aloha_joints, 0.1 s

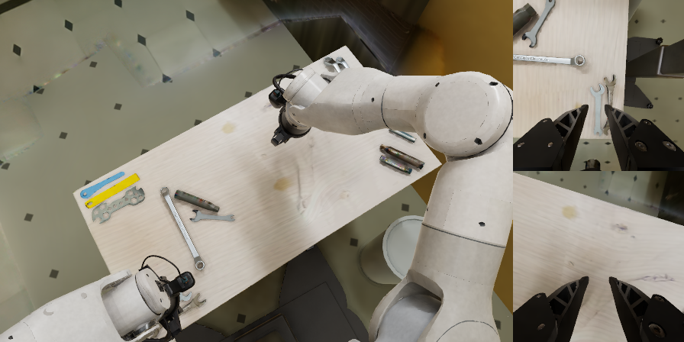R joints 30 -47 -71 -89 124 32 -4, 464 -327 82, 22 3 -98, 27 -96 3, 34. L joints -30 -60 58 -128 -81 39 -3, 266 112 81, 0 -7 -100, -100 0 0, 27. Camera 158 -44 972, 28 -17 -95, -53 -85 0
[-0.526, -1.039, 1.005, -2.229, -1.416, 0.680, -0.058, 0.33, 0.527, -0.816, -1.237, -1.548, 2.157, 0.562, -0.072, 0.42]

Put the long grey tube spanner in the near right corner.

[-0.546, -1.039, 1.005, -2.233, -1.419, 0.680, -0.072, 0.33, 0.470, -0.908, -1.120, -1.597, 2.215, 0.588, -0.164, 0.42]
